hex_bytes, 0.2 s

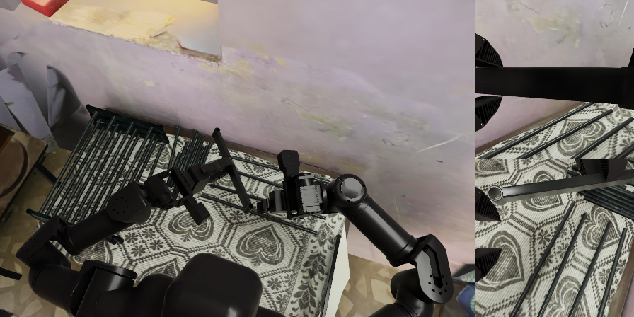R 84 1063 354, -35 92 14, 93 33 15, 31. L -30 1063 490, 76 39 52, -36 92 -16, 35. Camera 1303, 0 90 44, 100 0 0

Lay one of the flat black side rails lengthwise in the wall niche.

6069798477368188B8AB75C16AB6E07E368C766FFF
